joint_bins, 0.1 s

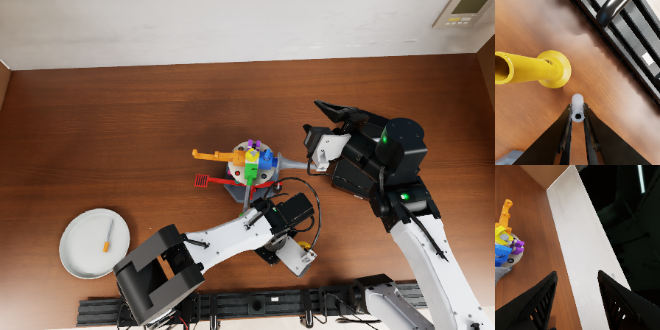R joints 6 64 52 -3 -31 -67, 355 -122 330, 77 61 -21, 46 -28 84, 57. L joints -60 104 63 -44 13 71, 126 -57 45, -18 -20 -96, -73 68 0, 16. Camera 30 31 903, 37 -2 -93, -5 -100 0

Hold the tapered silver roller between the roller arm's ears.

128 128 128 128 128 128 153 128 126 127 128 127 128 0
